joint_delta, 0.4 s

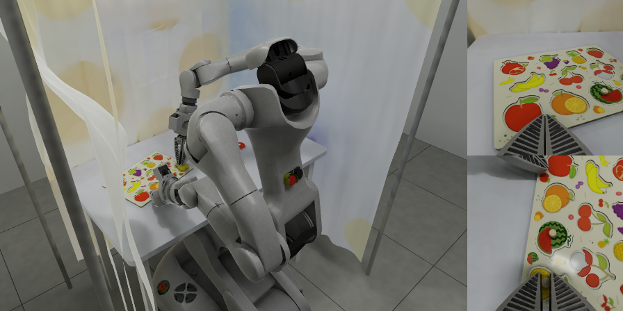R joints 12 -42 -98 -104 26 -37 59, 307 -14 37, -11 32 -94, 95 30 -1, 10. L joints 123 5 7 -152 2 43 2, 238 170 21, 82 -9 -57, -11 -99 0, 0. Base. Camera -710 673 895, 59 -57 -56, -69 -72 0

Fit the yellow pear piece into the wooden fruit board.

R496503498504497505500495 L499500500501499504499500
